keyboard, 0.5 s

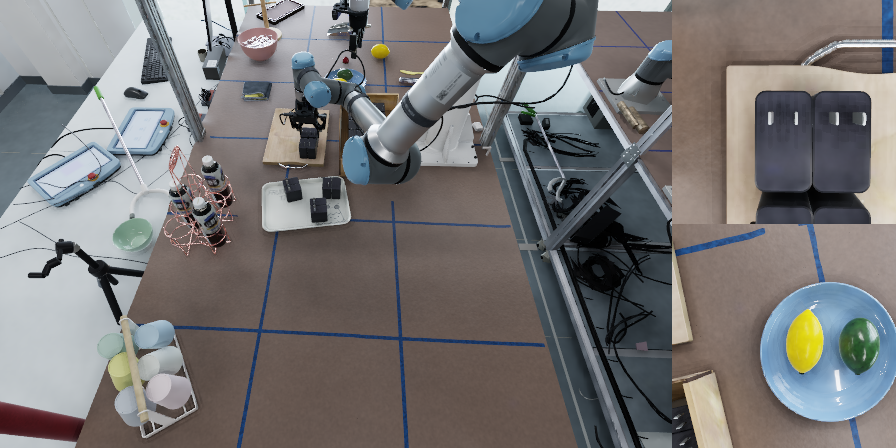R 82 806 1434, -1 100 -1, 29 1 96, 87. L -108 952 1095, 0 100 0, -100 0 6, 65. Camera 1008, 0 82 57, 100 0 0

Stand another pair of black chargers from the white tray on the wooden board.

L> z15
